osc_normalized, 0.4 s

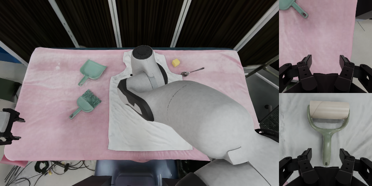R 556 -25 101, 0 -2 -100, -100 -7 1, 60. L 316 498 205, 0 0 -100, -100 -4 0, 60. Camera 244 -20 851, 36 2 -93, 3 -100 0

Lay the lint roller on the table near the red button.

[0.002, -0.017, 0.003, 0.002, 0.001, -0.017, -0.40, 0.000, 0.000, 0.000, 0.000, 0.000, 0.000, -0.41]
